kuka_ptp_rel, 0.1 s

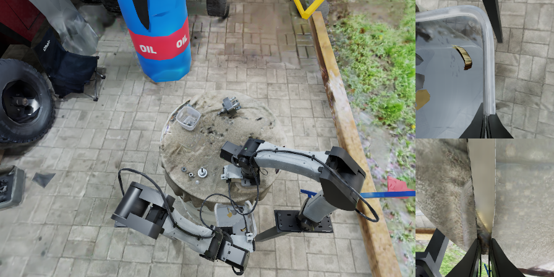R joints 58 95 62 -65 5 -33, 143 -105 57, 0 -16 -99, 100 2 0, 11. L joints -111 105 51 -19 -21 -21, -66 -36 -13, 24 -38 -89, -97 -11 -21, 2. Camera -136 48 891, 48 2 -88, 3 -100 -1

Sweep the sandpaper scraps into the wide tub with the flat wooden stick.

R: PTP_REL {A1 -0.73, A2 0.50, A3 0.42, A4 0.28, A5 0.01, A6 -0.84}
R: GRIP(0.0)
L: GRIP(0.0)
